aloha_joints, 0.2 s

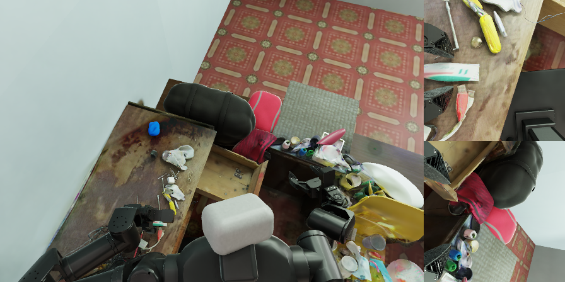R joints 19 -6 -28 -152 18 69 59, 374 -346 120, 79 19 -59, 24 -97 1, 92. L joints 67 77 31 -153 -16 49 -63, 199 302 13, -1 -10 -99, -99 11 0, 46. Camera 31 53 1198, 42 -2 -91, -6 -100 -1
[1.177, 1.340, 0.544, -2.675, -0.278, 0.851, -1.104, 0.50, 0.336, -0.109, -0.494, -2.662, 0.322, 1.209, 1.029, 1.00]

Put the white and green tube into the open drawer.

[1.176, 1.340, 0.544, -2.675, -0.276, 0.851, -1.104, 0.44, 0.336, -0.109, -0.494, -2.662, 0.322, 1.209, 1.029, 1.00]
